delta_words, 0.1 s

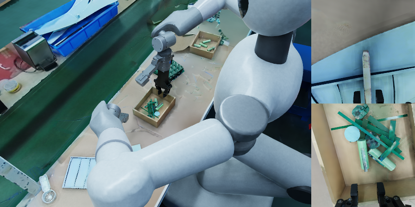R 32 849 677, -2 97 -22, -72 14 68, 24. L -160 903 364, -3 98 -18, 99 0 -17, 19. Camera 933, 0 81 59, 100 0 0

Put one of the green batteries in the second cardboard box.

R right 0 tipaway 0 close 1 L right 0 open 1
